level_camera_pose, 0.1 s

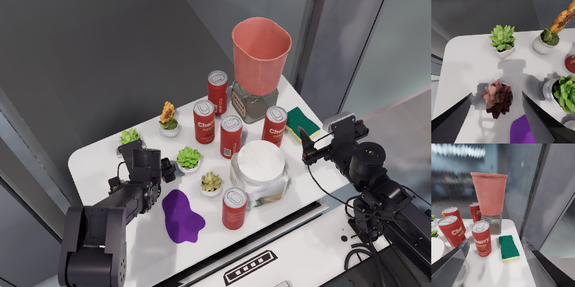R 250 849 583, -41 14 90, 91 -6 42, 87. L -199 972 503, -27 78 57, 91 1 42, 88. Camera 1035, 0 85 53, 100 0 0
R563712396459514590591494542087 L450743376473578557591501542088

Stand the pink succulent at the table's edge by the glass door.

L450747376473578557591501542088
